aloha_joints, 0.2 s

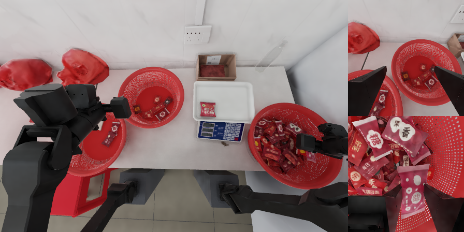R joints -58 114 96 -68 4 -42, 202 -568 106, -2 -9 -100, -26 -96 10, 32. L joints 0 69 75 -45 -1 -1, 350 232 297, 77 1 -64, 2 -100 1, 86. Camera 183 -12 660, 28 5 -96, 2 -100 -5
[-0.006, 1.209, 1.303, -0.785, -0.012, -0.025, 1.00, -1.005, 1.988, 1.675, -1.190, 0.062, -0.741, 0.38]

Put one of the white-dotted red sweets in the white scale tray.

[-0.006, 1.209, 1.303, -0.785, -0.012, -0.025, 1.00, -0.992, 1.982, 1.717, -1.238, 0.044, -0.753, 0.33]
